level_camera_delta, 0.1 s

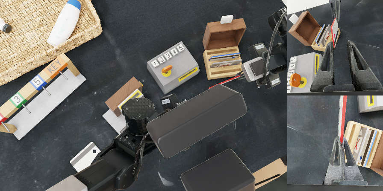R 254 692 201, -54 83 -12, -38 -11 92, 4. L 133 628 113, 80 29 52, 47 23 -85, 23. Camera 817, 0 98 21, 100 0 0

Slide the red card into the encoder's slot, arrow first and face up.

R501497492501496509496 L525499502502502498501
